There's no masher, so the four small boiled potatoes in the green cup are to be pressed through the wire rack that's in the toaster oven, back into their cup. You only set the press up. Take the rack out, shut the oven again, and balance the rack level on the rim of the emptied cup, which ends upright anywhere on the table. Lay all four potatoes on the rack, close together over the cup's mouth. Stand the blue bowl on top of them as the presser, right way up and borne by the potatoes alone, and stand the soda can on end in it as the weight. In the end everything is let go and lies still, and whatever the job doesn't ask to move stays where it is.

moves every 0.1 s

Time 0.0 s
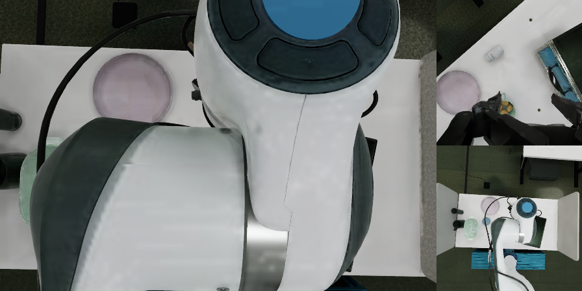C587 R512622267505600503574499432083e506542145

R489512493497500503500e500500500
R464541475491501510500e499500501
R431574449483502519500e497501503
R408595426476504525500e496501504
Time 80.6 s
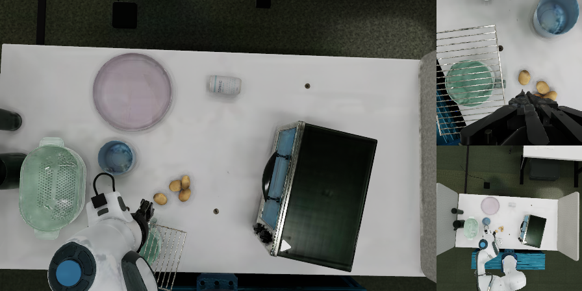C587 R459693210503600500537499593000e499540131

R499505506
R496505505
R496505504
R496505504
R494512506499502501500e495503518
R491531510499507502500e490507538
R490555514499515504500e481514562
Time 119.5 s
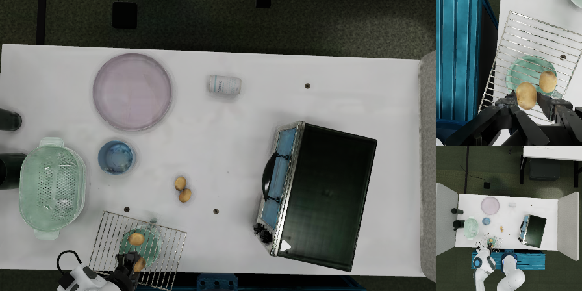C587 R450696174503600497494503600034e507540114

R491501492503501503490
R491501493503501503490
R491502493503501503490
R491502493503501503490
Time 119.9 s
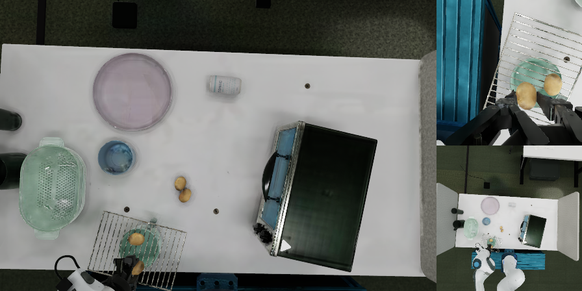C587 R449697172503600497493503600034e507540114

R492502495503501503490
R493501497503502503490
R494500499503502503490
R494500501503502503490
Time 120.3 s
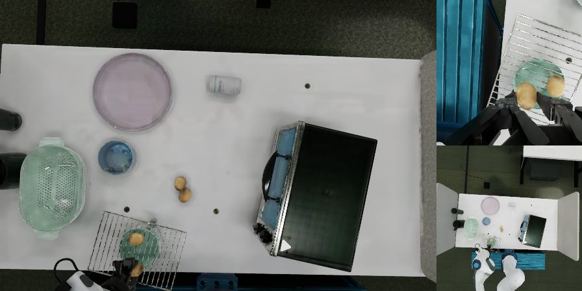C587 R448697171503600497493503600034e507540114

R494500501503502503490
R495500501503502503490
R496499500502501503490
R498499500
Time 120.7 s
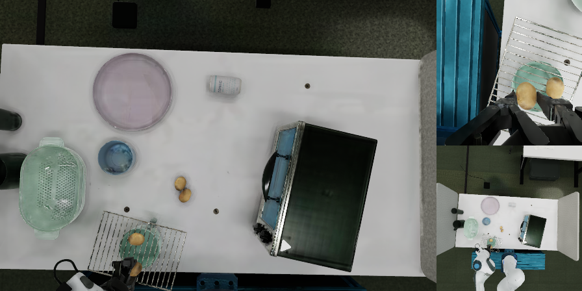C587 R447698171501600499494501600034e507540114

R499498500
R500497501
R501497501
R501498501
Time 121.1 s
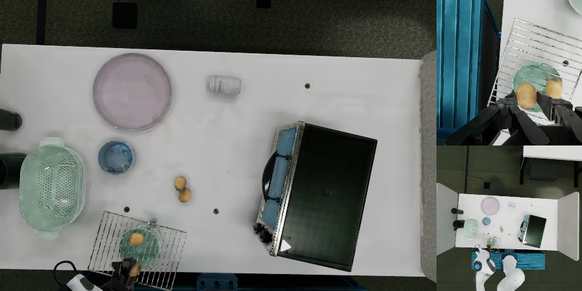C587 R446697171500600500495500600034e508540113

hold
hold
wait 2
R500510499499501499490
R500518499
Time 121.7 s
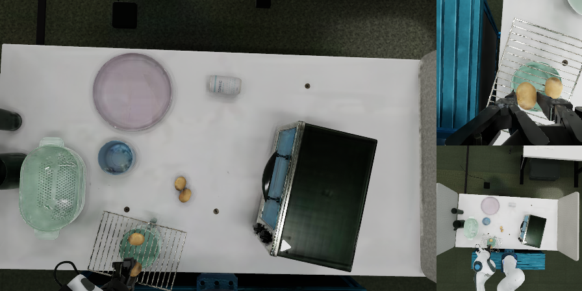C587 R447697171499600500495500600034e508540113

R499523499
R498527499499502499490
R497528498
R496525498
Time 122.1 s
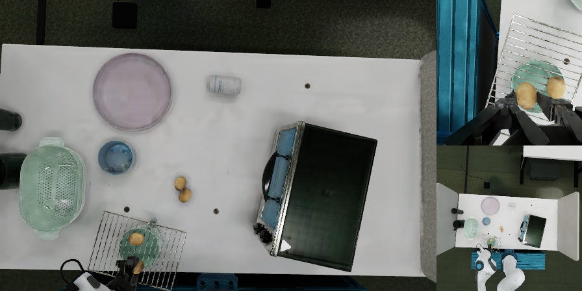C587 R448700171499600501496499600034e506540115

R496523499
R496521499499502499490
R496520500
R496520500
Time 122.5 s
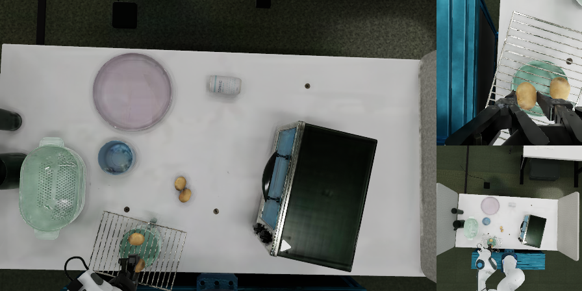C587 R447704171498600501497499600034e502540120

R497519500
R498517500
R498514500
R498512501
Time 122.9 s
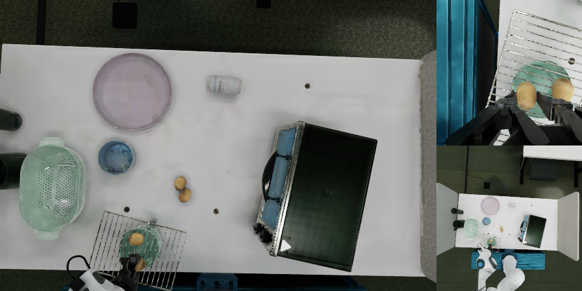C587 R447706170498600501498499600034e500540122

R498510501
R498510501
R498510501
R499509501
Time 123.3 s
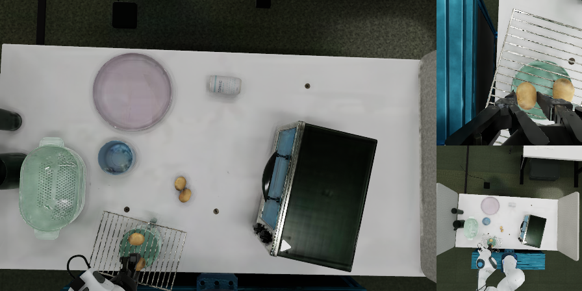C587 R447708171499600501498499600034e499540124

R499506500
R499504500
hold
hold
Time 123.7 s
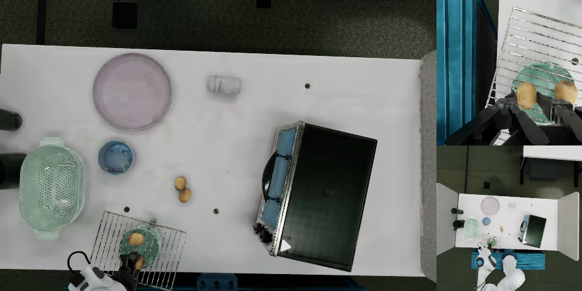C587 R446709171500600500498500600034e496540127

R501498500
R501497500
R502497500
R502497500
R502497500
R502497500
R502497500
R502497500500500500514
R502497500500500500512
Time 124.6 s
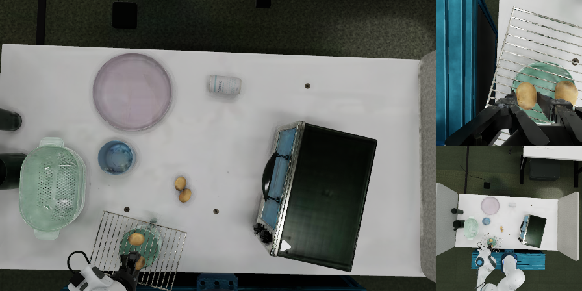C587 R446709171500600499498501600037e496540127

R502497500500500500512
R502498500500500500507
R502498499
R502499498
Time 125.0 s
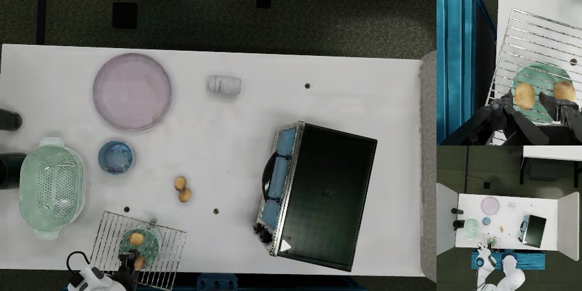C587 R446709171499600500498500600046e496540126

R502500498
R502500498
hold
hold
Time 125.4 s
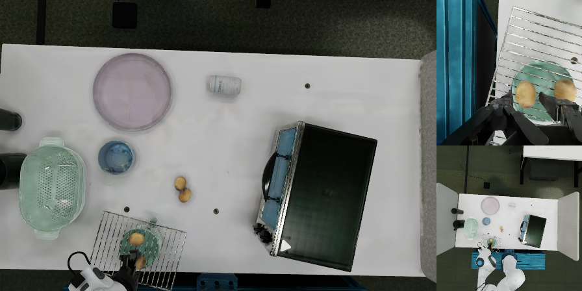C587 R447709171500600500498500600046e497540126

hold
R501479503500503500505
R502458506500506500505
R504453515501514500500
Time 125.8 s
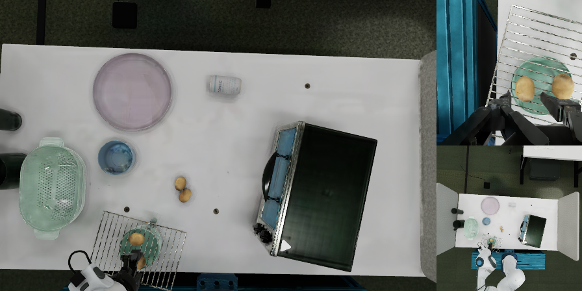C587 R449704171502600498501502600051e500540121

R504454523502520502500
R508467527502524502500
R512480530501526501500
R514490533499528501500
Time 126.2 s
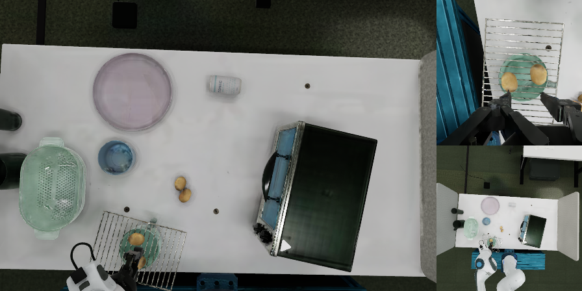C587 R452694178500600501523499597051e509541110

R514495534499528500500
R513497536498528500500
R512499537498528500500
R512501538498528500500
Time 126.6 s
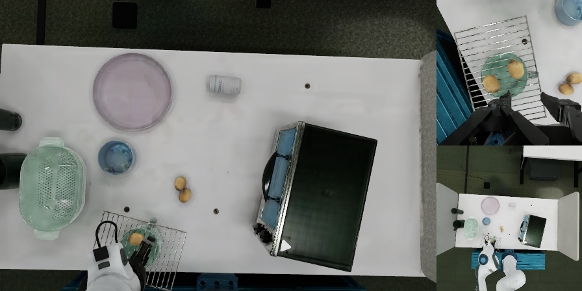C587 R457691187499600502549499587051e507541110

R512504538498528500500
R512507538497527499500
R512509539497527499500
R513511541497527499500
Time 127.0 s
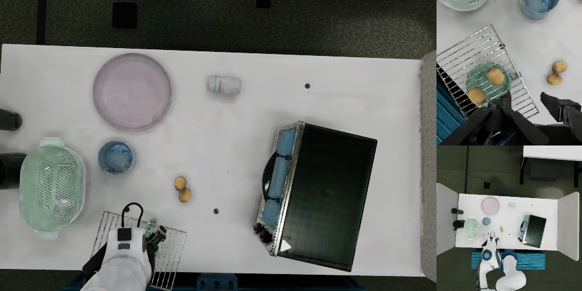C587 R462689196498600502572499570051e505540113

R514512542497527499500
R514515543497527499500
R514517543497527499500
R514522544497527499500
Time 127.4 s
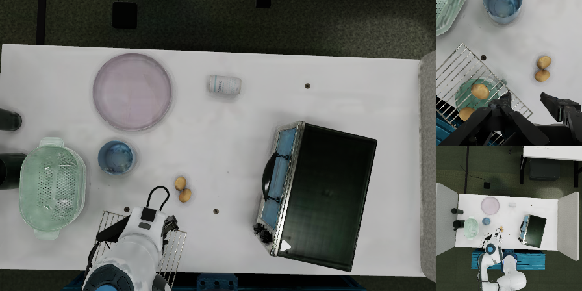C587 R467690205499600501588501547051e502540120

R514526545498526499500
R513534546498526499500
R513541545498527499500
R511549542498525499500
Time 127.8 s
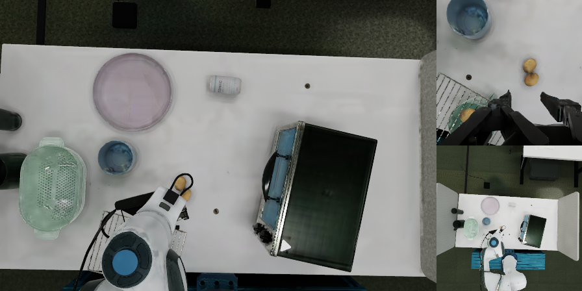C587 R472694215500600501598500522051e500540132

R510555539498523500500
R507554534499519500500
R506552529499515500500
R504547524499512500500
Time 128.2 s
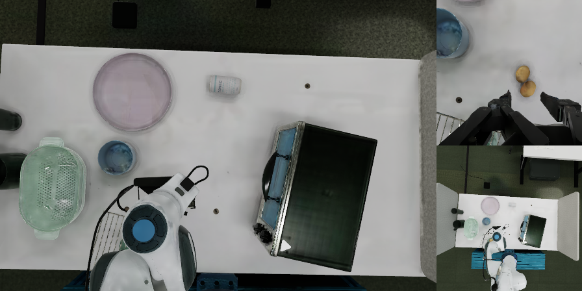C587 R475705221500600500600500503051e499543147

R502541521499510500500
R501536519500508500500
R501532517500507500500
R501529515500506500500
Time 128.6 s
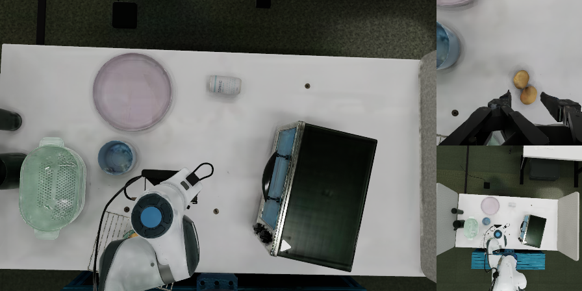C587 R476711224500600499600500496051e498545154

R500527514500505500500
R500526513500504500500
R500527513500504500500
R500527513500504500500
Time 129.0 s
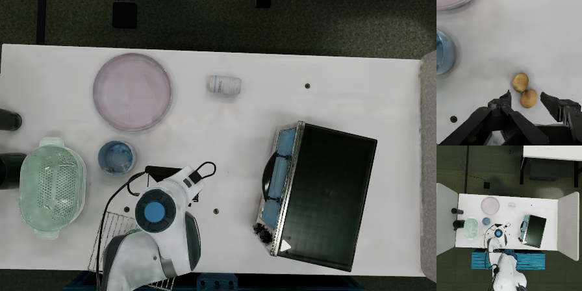C587 R477714225500600499600500492051e498547158

R499525512500503500500
R498523510
R498521509
R498519509
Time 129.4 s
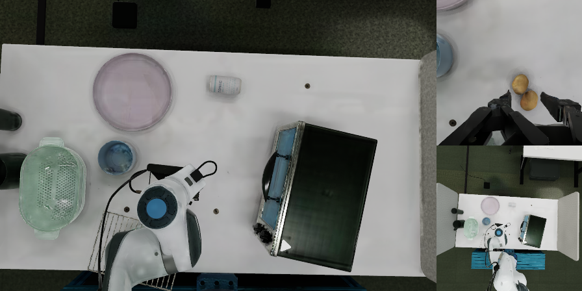C587 R477715226500600499600500490051e498548160

R498518508
R498518508
R499518505
R500517501
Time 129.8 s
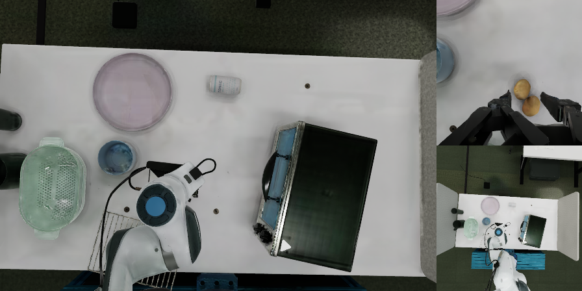C587 R476717229500600500599500490051e498549162

R501513498
R501507497
R501502498
R501497499
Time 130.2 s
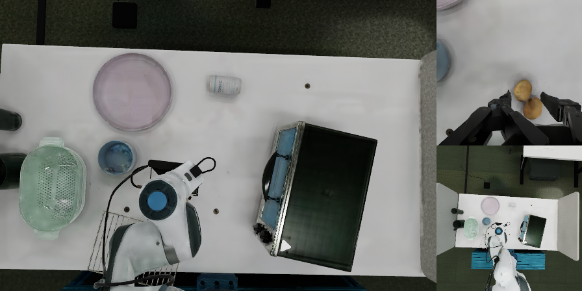C587 R476721228500600499599500489051e497551166

R501496499
R501496499
R501496498
R501496498
R500496498
R500496498
R500496498
R500496498
R500497497
R500498496
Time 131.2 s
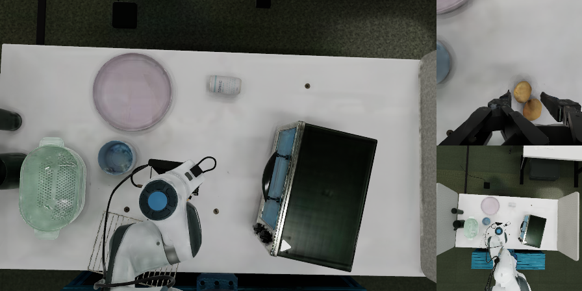C587 R476720229500600500599500489051e497551166

R500499496
R500499496
R500499497
R500500499
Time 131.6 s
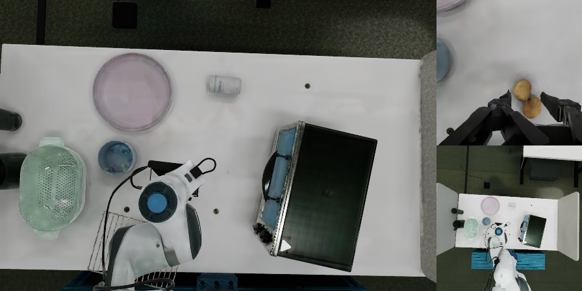C587 R476720228500600499599500490051e497551165

hold
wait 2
R500509500500502500500
R499517500500504500500
R499522500500505500500
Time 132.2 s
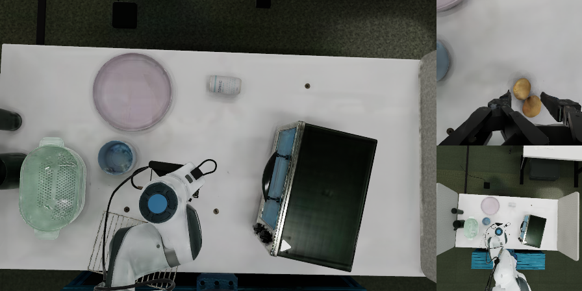C587 R476720227500600499599500487051e497551165

R498526501500504500500
R498528504501504500500
R498526505
R498525506
